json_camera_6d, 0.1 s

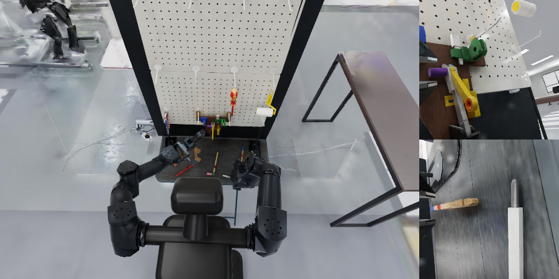R 204 143 1480, 14 -26 96, -97 -21 8, 27. L -40 -39 1325, 76 -63 14, 1 22 97, 23. Camera 1369, 1 -55 -83
{"right": {"position": [0.204, 0.143, 1.480], "rotation": [-0.179, 0.944, 0.278, -0.974, -0.210, 0.084], "gripper": 0.027}, "left": {"position": [-0.040, -0.039, 1.325], "rotation": [0.649, 0.740, -0.178, 0.012, 0.224, 0.975], "gripper": 0.023}}

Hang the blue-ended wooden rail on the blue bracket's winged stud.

{"right": {"position": [0.208, 0.141, 1.482], "rotation": [-0.149, 0.946, 0.288, -0.979, -0.182, 0.089], "gripper": 0.027}, "left": {"position": [-0.040, -0.039, 1.325], "rotation": [0.648, 0.740, -0.179, 0.014, 0.224, 0.975], "gripper": 0.022}}
